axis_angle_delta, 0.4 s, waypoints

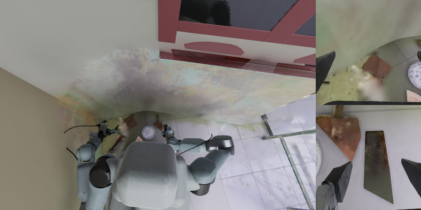R 311 -92 67, 48 12 -87, 25 -97 0, 67. L 287 336 358, 76 -21 -61, -25 -97 2, 101. Camera 71 -17 1433, 34 2 -94, 8 -100 1

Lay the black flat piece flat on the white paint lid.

right position: -0.4 -0.2 -5.7; rotation: -0.76 0.51 -0.40 0.1; gripper: 6.8
